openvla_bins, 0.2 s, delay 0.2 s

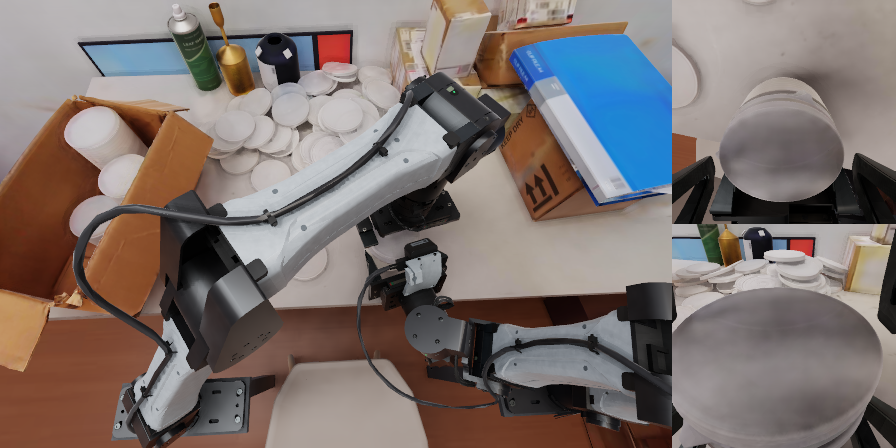R 100 47 557, -30 -74 60, 95 -29 13, 88. L 96 9 504, -2 42 91, 95 -28 15, 97. Camera 590, 1 -40 -92

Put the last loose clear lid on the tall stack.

128 127 126 128 128 128 197 128 126 129 127 129 126 255
